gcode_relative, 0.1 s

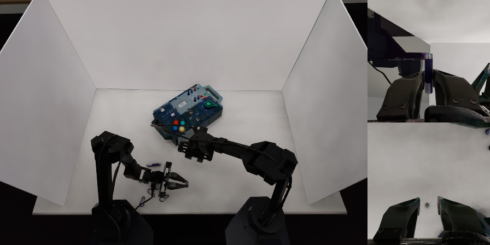R 260 -35 104, 1 5 -100, 34 94 5, 25. L 145 12 107, -17 -95 -26, 98 -17 -1, 12. Camera -127 5 1078, 51 0 -86, -3 -100 -2

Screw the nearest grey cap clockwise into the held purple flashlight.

T1 G91 G1 X11.6 Y-3.5 Z-5.5 A-0.6 B0.0 C-0.9 S25.9
T2 G91 G1 X0.0 Y0.0 Z0.0 A0.0 B0.0 C0.0 S0.0
